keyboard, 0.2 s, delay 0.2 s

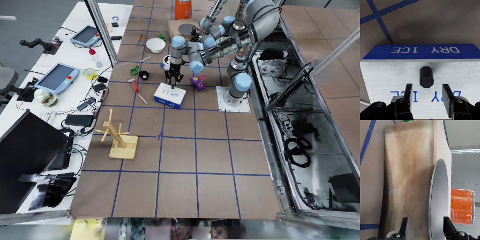R 162 893 1386, -39 38 84, -16 -93 35, 48. L -6 882 781, -9 97 -23, 93 0 -36, 42. Camera 1014, 5 88 47, 100 -5 0

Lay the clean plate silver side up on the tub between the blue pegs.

R> a3 w7 x15 L> x1
